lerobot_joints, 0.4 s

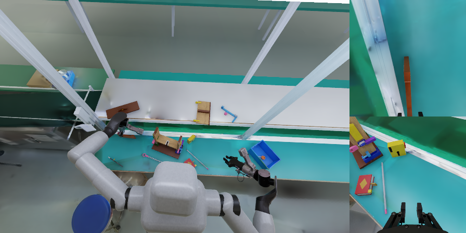R joints -53 38 50 -116 31 30 63, 277 -357 163, 55 56 -62, 60 -78 -18, 21. L joints -96 55 124 -78 -3 19 -65, 447 441 82, 3 26 -97, -100 9 0, 31. Camera 12 8 1196, 49 1 -87, 6 -100 2
{"right_j1.pos": -52.7, "right_j2.pos": 38.4, "right_j3.pos": 49.8, "right_j4.pos": -116.4, "right_j5.pos": 30.6, "right_j6.pos": 30.3, "right_j7.pos": 62.6, "right_grip.pos": 29, "left_j1.pos": -95.5, "left_j2.pos": 54.8, "left_j3.pos": 123.6, "left_j4.pos": -78.4, "left_j5.pos": -2.8, "left_j6.pos": 19.3, "left_j7.pos": -64.8, "left_grip.pos": 43}

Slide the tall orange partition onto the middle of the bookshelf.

{"right_j1.pos": -52.7, "right_j2.pos": 38.4, "right_j3.pos": 49.8, "right_j4.pos": -116.4, "right_j5.pos": 30.6, "right_j6.pos": 30.3, "right_j7.pos": 62.6, "right_grip.pos": 29, "left_j1.pos": -94.8, "left_j2.pos": 54.5, "left_j3.pos": 122.9, "left_j4.pos": -76.9, "left_j5.pos": -3.3, "left_j6.pos": 19.5, "left_j7.pos": -65.1, "left_grip.pos": 44}
